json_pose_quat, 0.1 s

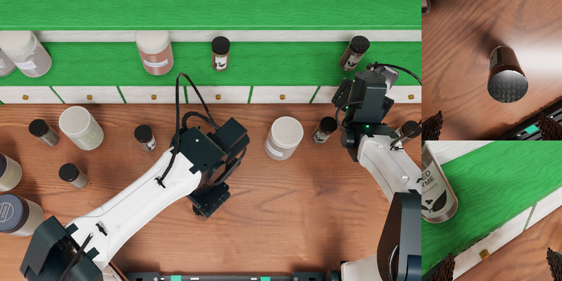R 445 -339 152, 71 -43 -55, -51 -86 1, 71. L 197 60 150, -2 3 -100, -71 -71 -1, 72. Camera 31 32 906, 36 0 -93, 0 -100 0
{"right": {"position": [0.445, -0.339, 0.152], "rotation": [0.131, 0.851, -0.230, 0.454], "gripper": 0.071}, "left": {"position": [0.197, 0.060, 0.150], "rotation": [0.011, -0.924, 0.382, 0.017], "gripper": 0.072}}

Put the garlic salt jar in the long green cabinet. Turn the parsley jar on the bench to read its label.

{"right": {"position": [0.422, -0.354, 0.155], "rotation": [0.193, 0.806, -0.342, 0.443], "gripper": 0.072}, "left": {"position": [0.178, 0.056, 0.140], "rotation": [0.003, -0.956, 0.293, 0.011]}}
